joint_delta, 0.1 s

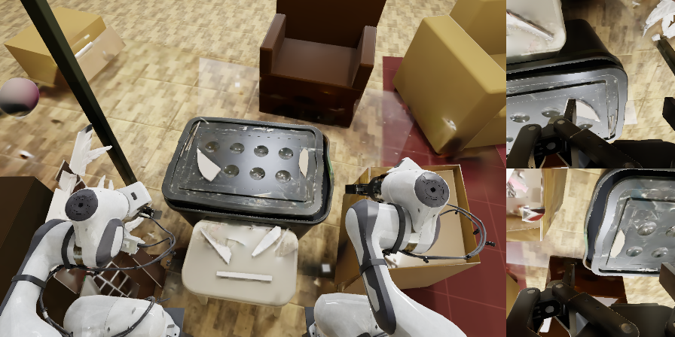R joints -6 -63 -6 -160 0 127 -11, 351 -385 395, 50 0 -87, 2 100 2, 88. L joints -6 -68 5 -169 6 125 6, 321 320 325, 41 0 -91, 22 97 10, 88. Camera -95 -40 1177, 56 0 -83, -1 -100 -1

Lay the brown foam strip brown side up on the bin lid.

L465497483475501502517500
